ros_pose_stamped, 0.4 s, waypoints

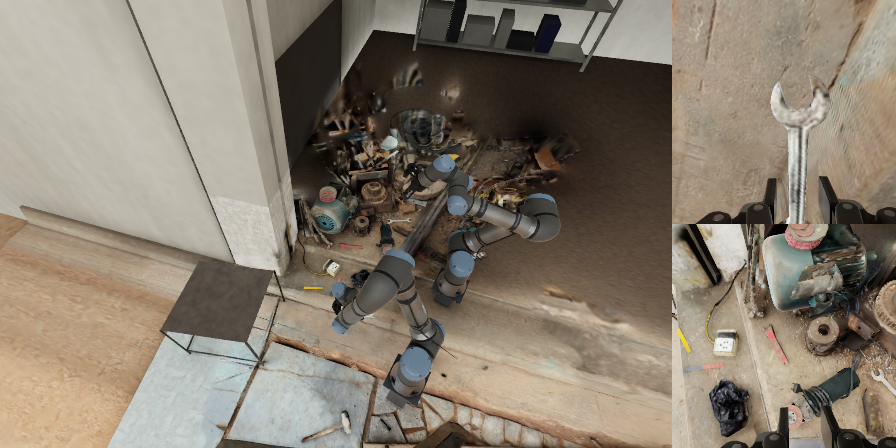R 377 -337 723, 48 1 -88, -2 -100 -2, 26. L 340 73 181, -35 -21 -91, 57 -82 -3, 33. Camera 35 817 1882, 34 -55 -76, -85 -53 0
right_pose: {position: {x: 0.3768, y: -0.3365, z: 0.7232}, orientation: {x: -0.969, y: 0.010, z: -0.248, w: 0.007}}
right_gripper: {position: 0.0258}
left_pose: {position: {x: 0.3404, y: 0.0734, z: 0.1813}, orientation: {x: 0.932, y: 0.297, z: -0.202, w: 0.050}}
left_gripper: {position: 0.0326}

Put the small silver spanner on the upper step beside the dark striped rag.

right_gripper: {position: 0.0260}
left_pose: {position: {x: 0.2622, y: -0.0559, z: 0.2559}, orientation: {x: 0.966, y: 0.151, z: -0.209, w: 0.021}}
left_gripper: {position: 0.0002}
